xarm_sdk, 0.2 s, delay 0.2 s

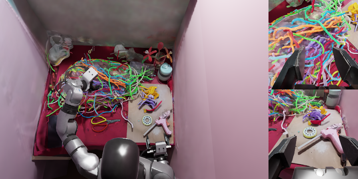R 160 -138 95, 92 18 -33, 19 -98 -1, 80. L 399 182 181, 47 -41 -78, -65 -76 1, 49. Camera 42 -20 1108, 34 1 -94, 5 -100 1
right.set_servo_cartesian([160.0, -138.4, 95.5, -179.1, -70.5, 10.3])
right.set_gripper_position(850)
left.set_servo_cartesian([399.3, 181.7, 181.3, 179.6, -38.3, -40.6])
left.set_gripper_position(522)

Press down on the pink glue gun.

right.set_servo_cartesian([160.0, -138.4, 95.4, -179.1, -70.5, 10.3])
left.set_servo_cartesian([337.6, 165.1, 191.0, 179.6, -38.4, -59.9])
left.set_gripper_position(535)
